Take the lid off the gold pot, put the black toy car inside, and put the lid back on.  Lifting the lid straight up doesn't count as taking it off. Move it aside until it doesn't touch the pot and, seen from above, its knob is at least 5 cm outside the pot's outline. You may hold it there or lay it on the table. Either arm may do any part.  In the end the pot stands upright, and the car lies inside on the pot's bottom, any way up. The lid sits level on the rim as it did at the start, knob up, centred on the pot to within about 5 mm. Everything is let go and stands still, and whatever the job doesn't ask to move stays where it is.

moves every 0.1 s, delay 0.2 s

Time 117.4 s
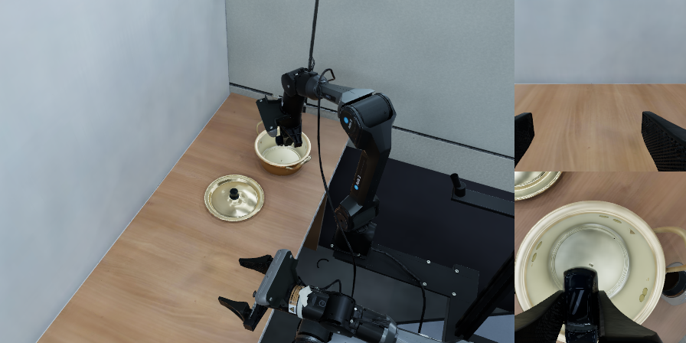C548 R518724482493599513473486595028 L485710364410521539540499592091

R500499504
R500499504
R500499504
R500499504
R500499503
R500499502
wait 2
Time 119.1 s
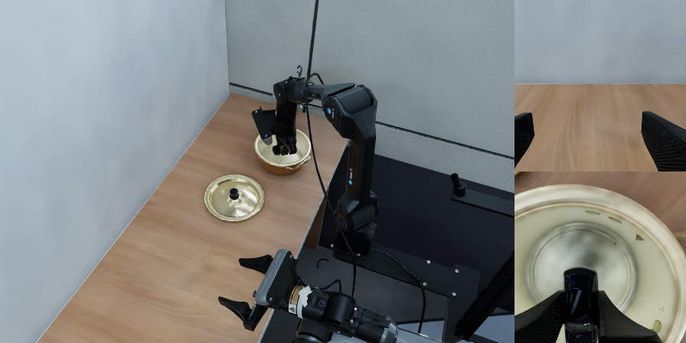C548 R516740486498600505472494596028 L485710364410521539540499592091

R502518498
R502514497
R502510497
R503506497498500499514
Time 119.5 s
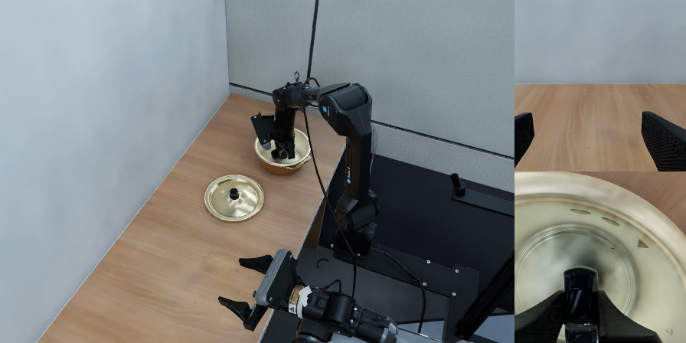C548 R516745487497600506472494596028 L485710364410521539540499592091

R503505496498500499514
R503503496499500499511
R502503496
R502503496
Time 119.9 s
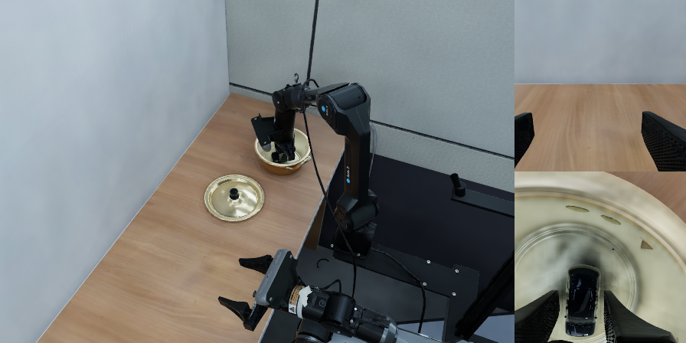C548 R516746487497600506472494596040 L485710364410521539540499592091

R502503495
R502490494
R503478493
R504458491501500501500
R505443490503500502500
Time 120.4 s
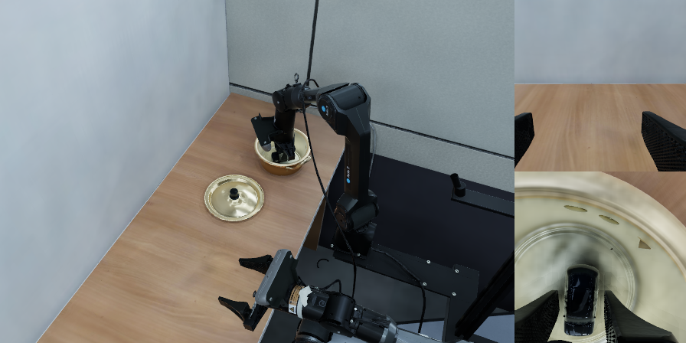C548 R516744487497600506472493596040 L485710364410521539540499592091

R498441482504504504500
R492445474504509506500
R482465466500515506500
R475482463497519506500
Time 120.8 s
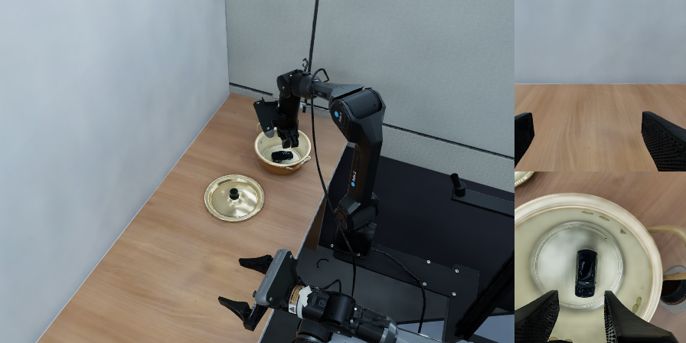C548 R516725484494599513475486596040 L485710364410521539540499592091

R479494471496515504500
R478499470495516504500
R476501467494518504500
R481502471494516504500
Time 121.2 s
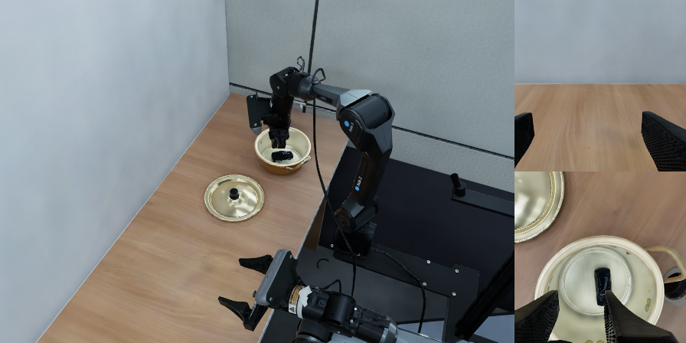C548 R508720476490599513492486599040 L485710364410521539540499592091

R480501469494516504500
R477501466494518505500
R481501471495515504500
R479501470494516504500
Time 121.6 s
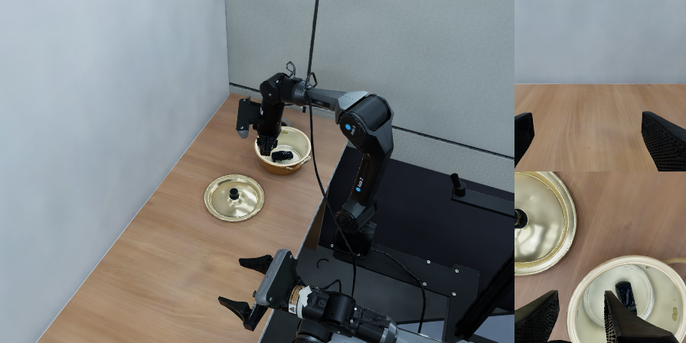C548 R499721466488599511513491599040 L485710364410521539540499592091

R476502469495517505500
R481502475496514504500
R480508475496513504500
R481513475496512503500
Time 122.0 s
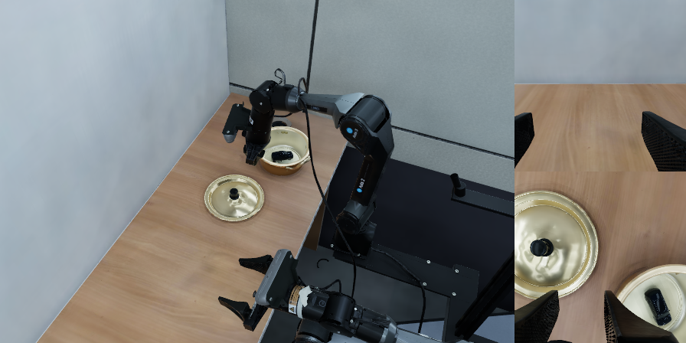C548 R493721459486598510527495596040 L485710364410521539540499592091

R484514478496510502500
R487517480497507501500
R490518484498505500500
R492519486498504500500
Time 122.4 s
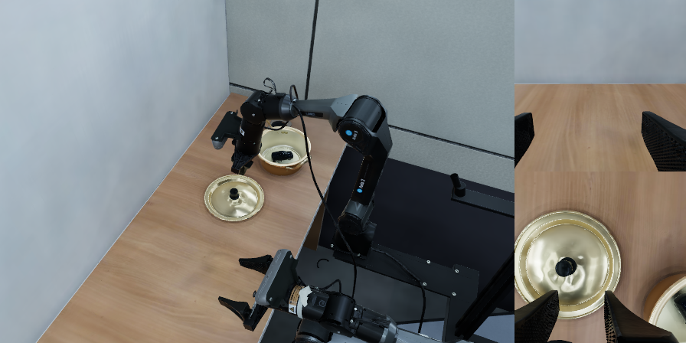C548 R487724453483598509536498593040 L485710364410521539540499592091

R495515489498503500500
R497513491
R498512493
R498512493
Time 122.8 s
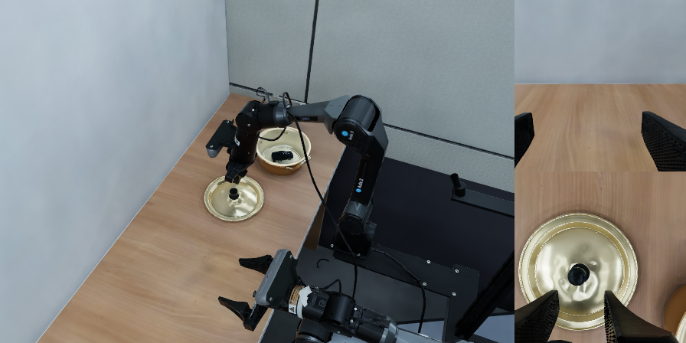C548 R484728450483598508539499592040 L485710364410521539540499592091

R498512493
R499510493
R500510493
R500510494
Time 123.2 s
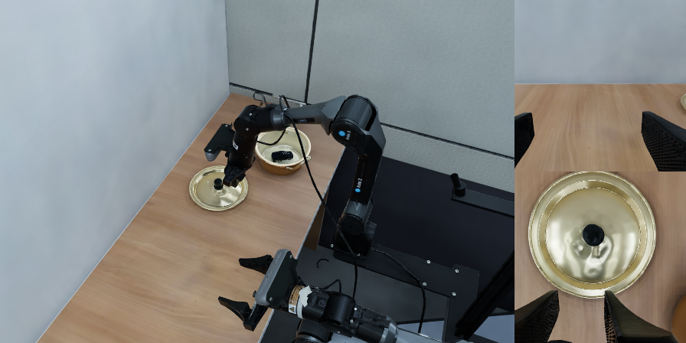C548 R483730449482598508539499592040 L485710364410521539540499592091

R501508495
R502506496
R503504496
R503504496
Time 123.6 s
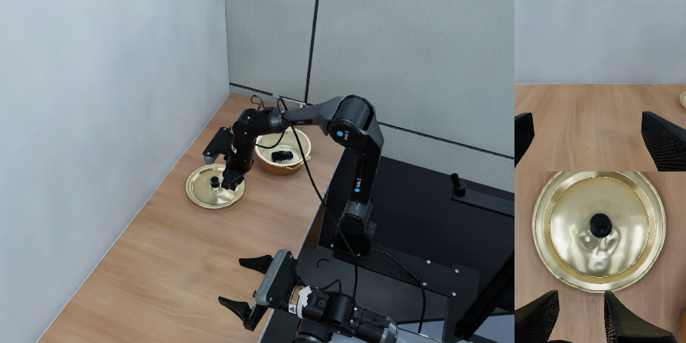C548 R482732448482598508539500592040 L485710364410521539540499592091

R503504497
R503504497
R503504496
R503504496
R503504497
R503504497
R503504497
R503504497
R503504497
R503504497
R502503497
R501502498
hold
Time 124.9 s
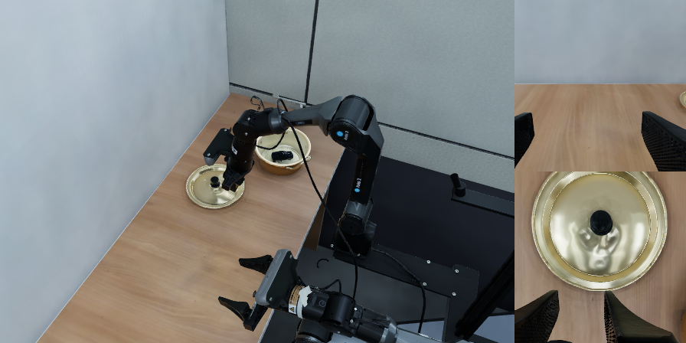C548 R483733448483598508540500592040 L485710364410521539540499592091

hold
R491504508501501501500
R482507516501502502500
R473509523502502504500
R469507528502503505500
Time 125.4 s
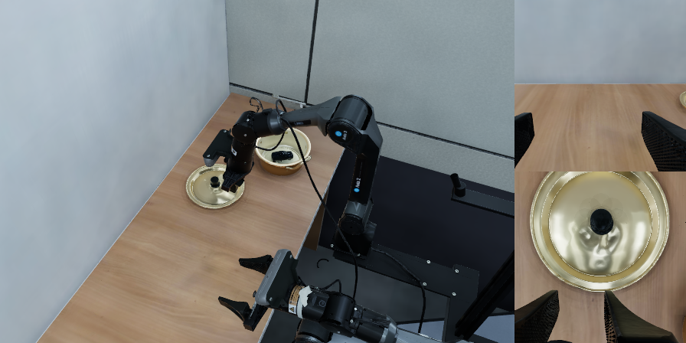C548 R481735449484598508540499592040 L485710364410521539540499592091

R471508527502503505500
R474509525502502505500
R481512518502501504500
R486515512
